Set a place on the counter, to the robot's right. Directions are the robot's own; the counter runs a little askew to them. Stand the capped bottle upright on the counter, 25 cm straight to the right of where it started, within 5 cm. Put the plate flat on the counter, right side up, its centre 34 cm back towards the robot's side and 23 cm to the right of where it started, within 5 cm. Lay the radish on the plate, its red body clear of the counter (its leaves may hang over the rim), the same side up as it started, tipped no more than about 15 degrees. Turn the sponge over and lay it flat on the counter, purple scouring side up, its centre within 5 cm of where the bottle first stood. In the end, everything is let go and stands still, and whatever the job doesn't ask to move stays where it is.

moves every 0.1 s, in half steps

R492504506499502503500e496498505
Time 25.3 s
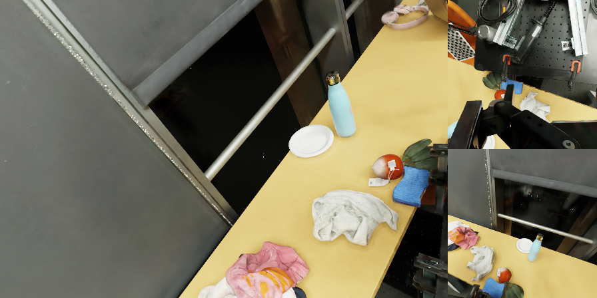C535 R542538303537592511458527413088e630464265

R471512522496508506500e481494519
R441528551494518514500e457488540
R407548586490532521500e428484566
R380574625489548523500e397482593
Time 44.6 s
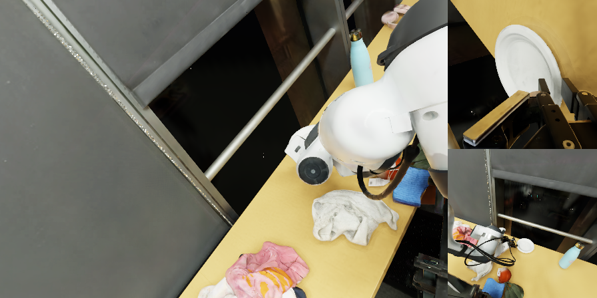C535 R503675424508562578480578440022e540556306

R491494496501492484500e501486506
R493490499502492486500
R494488501503494487500
R495488507502496490500
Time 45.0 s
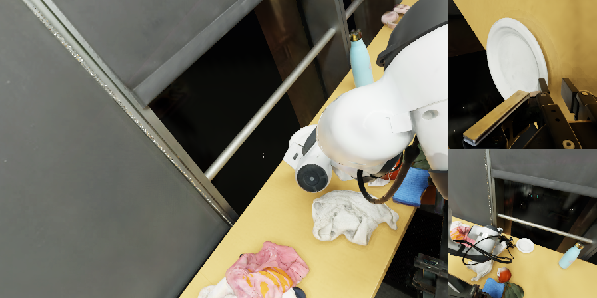C535 R500677420507563578488578438022e540555306

R497488508502496490500
R497490508502496490500
R502488513502498490500e504486516
R504486516503498492500e505486518
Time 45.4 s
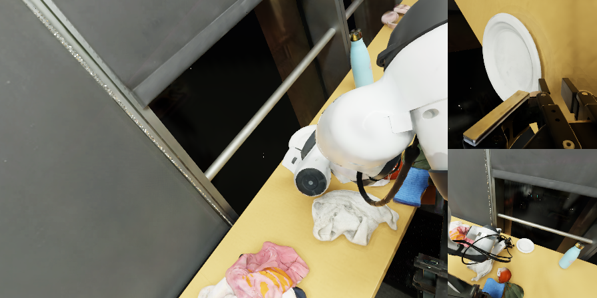C535 R499678418507563577493578438022e540555306

R506484520504500494500
R508482525
R511484526
R510486524
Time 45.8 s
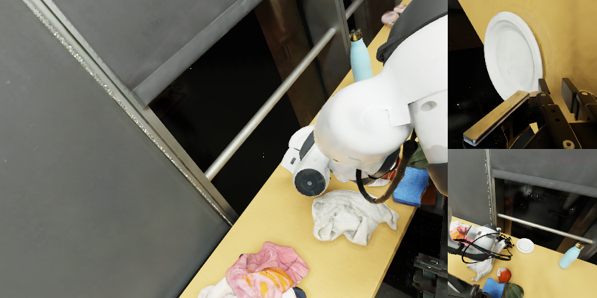C535 R499677419508562578494578438022e540554307

R508488520
R505492513
R503496505
hold
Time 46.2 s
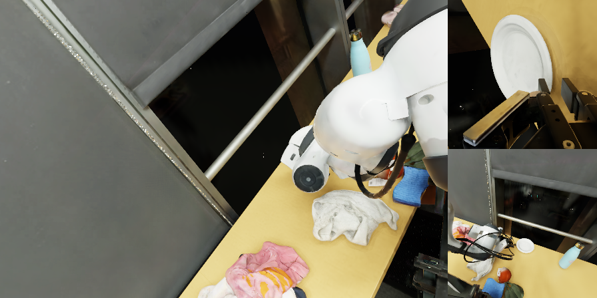C535 R500675421509561578493579439022e541553308

R498502496
R498502496
hold
hold
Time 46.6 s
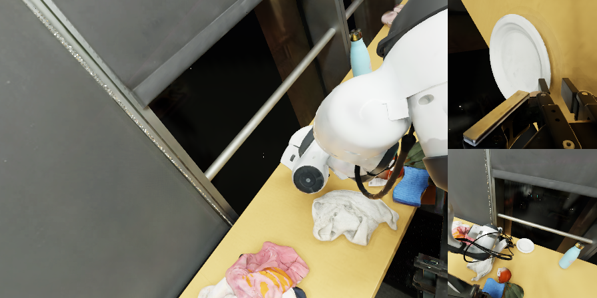C535 R500676421509562578494579439022e541553308

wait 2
R500512509
R499524516
R497534524501498502500
R498542530
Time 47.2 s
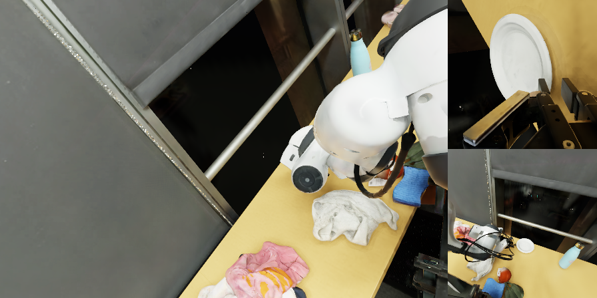C535 R500676422509561578494579439022e541554310

R499544532
R498544530e529544544
R495536521e524534537
R493530517
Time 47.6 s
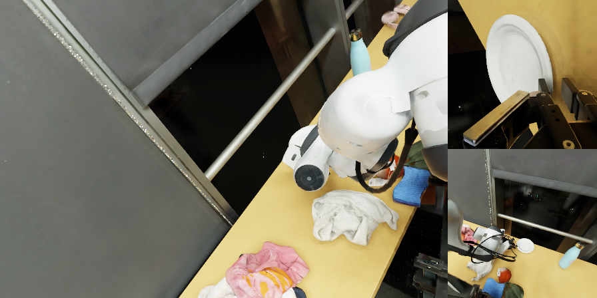C535 R500680426509562578494579439022e544558314

R493524517
R495522512
R496524506
R497524504
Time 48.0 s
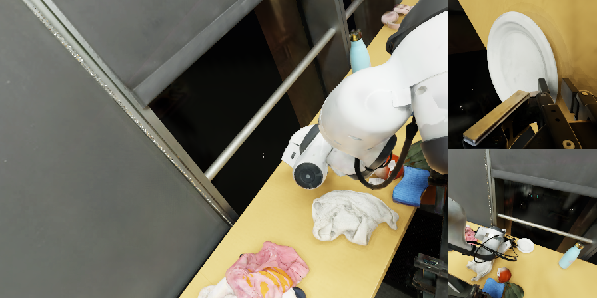C535 R500681428509561578493579439022e546559317

R497522504e515516520
R500520509e516516523
R501518515
R503514519
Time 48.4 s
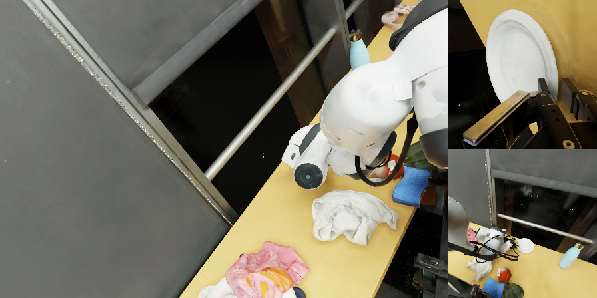C535 R500681429508561579495579439022e547560319

R502512513
R500516504
R499518498
R500518496
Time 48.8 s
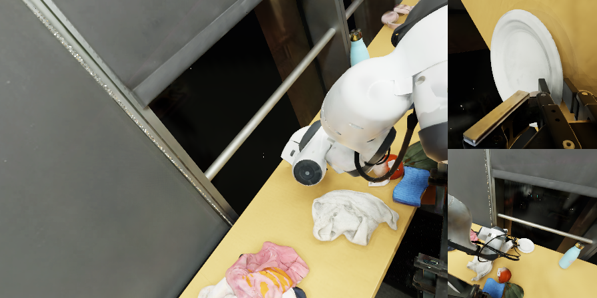C535 R500681431508561579493579439022e548560321

R502520495
R502520495
R503518496
R502514499
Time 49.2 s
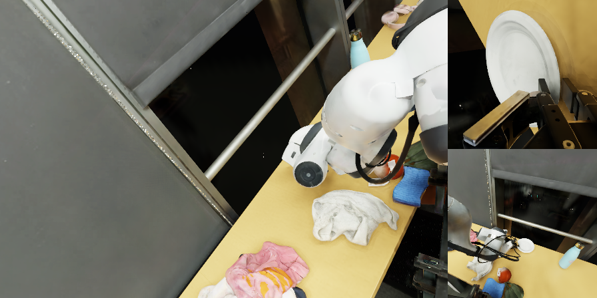C535 R500682430508561579494579439022e548561320

R500508500
R500508500
R502508499
R503508496
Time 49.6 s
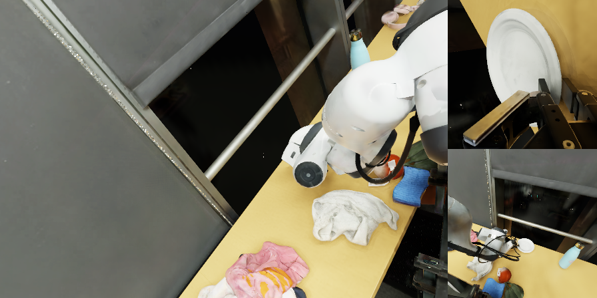C535 R500682431508561579494579439022e548561321

R503508496
R503508496
R503508496
R503508496
R503508496
R503508496
R503506496498498501478
R503506496498498501478
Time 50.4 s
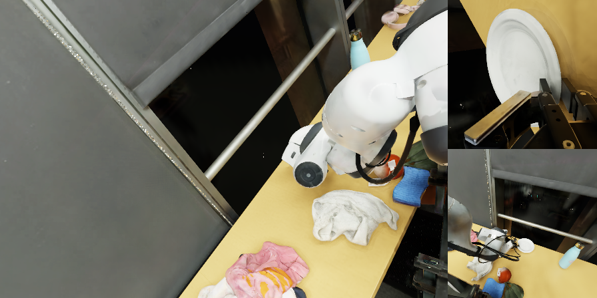C535 R500683431508561579495579439015e548562321

R503506496498500501480
R497498499498500501489
R497498499498500501489
R497498499498500501489
R497466499
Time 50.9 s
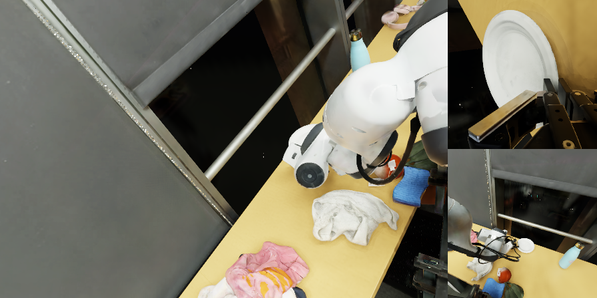C535 R500683431508561579495579439010e548561321

R497434499
R499404498
R505378497
R512366492
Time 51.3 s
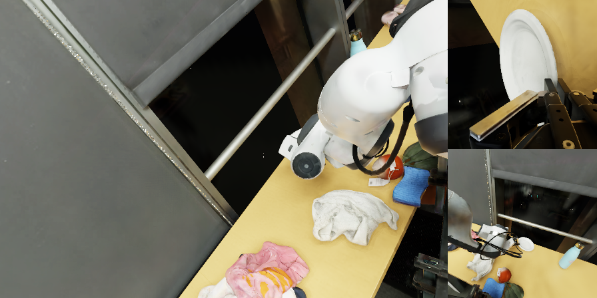C535 R498675433505562579494579439007e547555321

R517364485501504497492
R534376478498510496493
R551388476498516496495e484372468
R577404479498524496500
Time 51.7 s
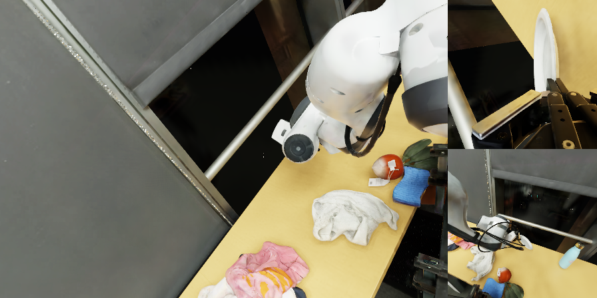C535 R499661434506561579493579439003e545544318

R596416482497530495500
R582436480499526494496
R587450478498528496496
R595460479498534496496
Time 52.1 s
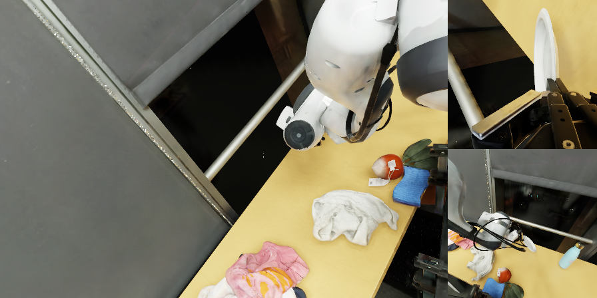C535 R510654435515561577487579440003e545534318

R598464481499536498496
R605468485499540498496
R608470487499542498496
R613472489497544499496
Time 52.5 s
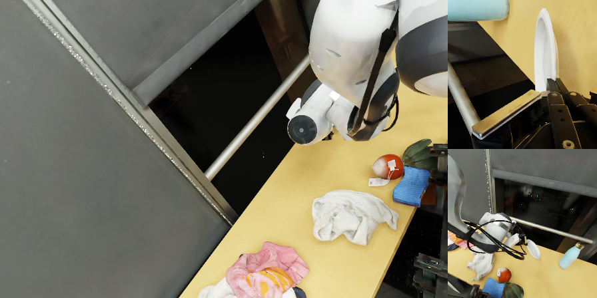C535 R522653436526561575480579443003e546532319

R589472486497534499496
R589472486497534499496
R594472486497536499496
R603472486497542499496
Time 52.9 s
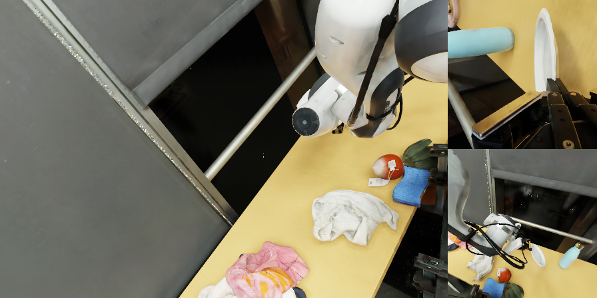C535 R536653438538561570471580447003e548530321

R583474482497534499496
R586474483496534500496
R590474483496536500496
R602474484497542499496
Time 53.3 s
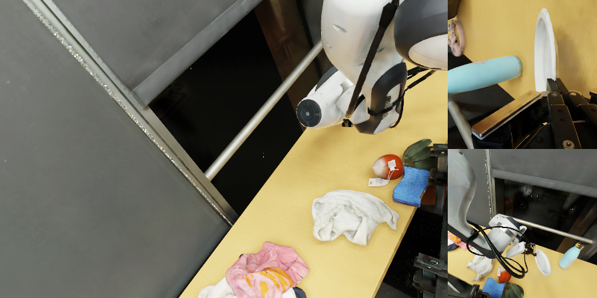C535 R548653439548561564463580452003e550529325

R581474483497534499496
R583474482496534500497
R587474480496536500496
R598474481496540500496
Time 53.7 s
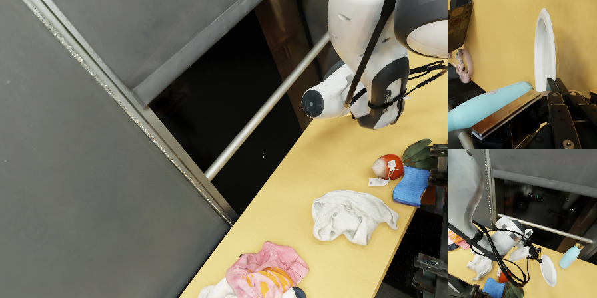C535 R560653440556560556456580459003e552528328

R579474480496532500497
R579480480496532500497
R584484480496534500496
R578486478495534498497
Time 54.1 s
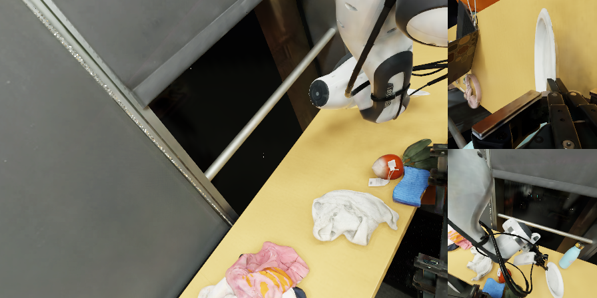C535 R573653441563561548451580465003e556528332

R579498482496534500496
R576510486496534500496
R562528489496530500496
R550544492496524497496
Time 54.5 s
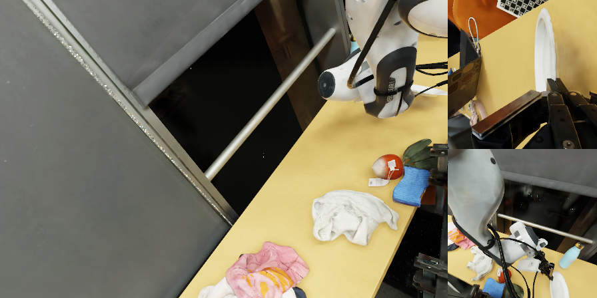C535 R584657440568562539445579471003e559530336

R530562493496516497496
R514574493498512496497
R504580494498510496496
R499586494499508498496
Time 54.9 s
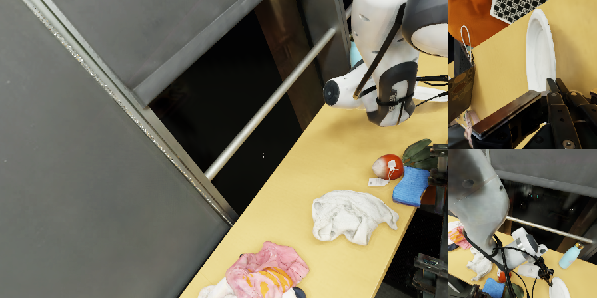C535 R586665440570562536445579472004e561537339

R501588493499508498496
R506586495500508500495
R507570496500508500495
R507554496500508500494
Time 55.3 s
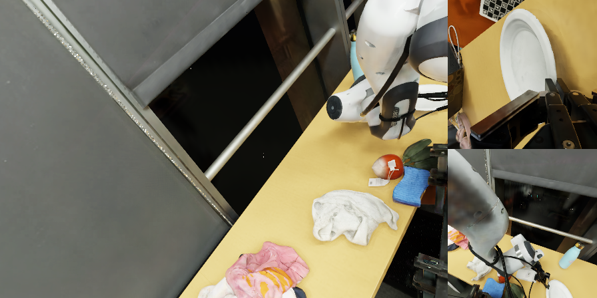C535 R586678440570561536446579472007e562549340

R504534495498510501493
R504518494498510501493
R501506493498510501524
R503502492498508501524
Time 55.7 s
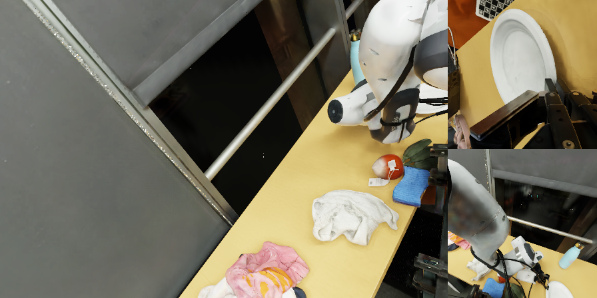C535 R586681440571561536446579473007e563553341

R490482485498508501523
R478460480498506501514
R465440475499506498505
R457424468
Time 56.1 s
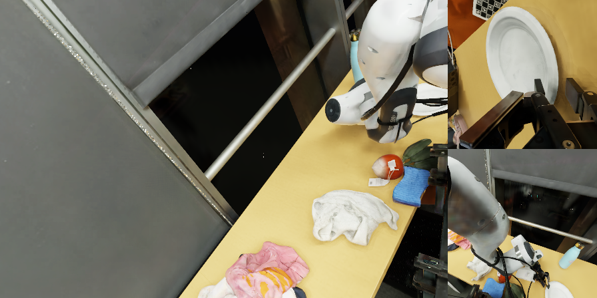C535 R583680441570562536444578473031e563551340

R458408461498506496500
R466400455495506496500
R482382455495506496540
R496368457494506496540
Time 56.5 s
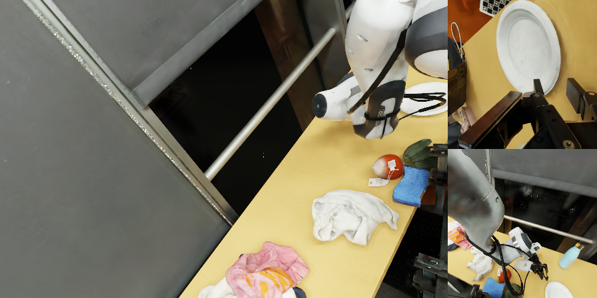C535 R576669440570562536444579475037e559544338

R507392461494506496540
R515418463494504496540
R518448464493502495536
R518466466495502494528
